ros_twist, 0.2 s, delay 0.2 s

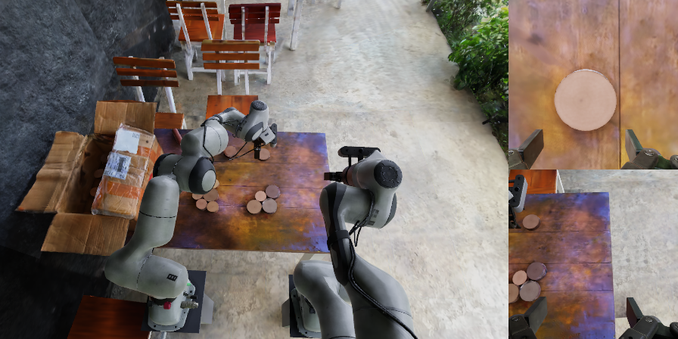R 350 -345 385, 46 -1 -89, 0 -100 1, 88. L 681 -34 40, -1 1 -100, -100 1 1, 88. Camera -149 -35 1277, 50 1 -86, 4 -100 1

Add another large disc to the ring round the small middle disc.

right_twist: {linear: {x: 0.000, y: 0.000, z: 0.000}, angular: {x: 0.00, y: 0.00, z: 0.00}}
right_gripper: {position: 0.088}
left_twist: {linear: {x: 0.000, y: 0.000, z: 0.000}, angular: {x: 0.00, y: 0.00, z: 0.00}}
left_gripper: {position: 0.088}
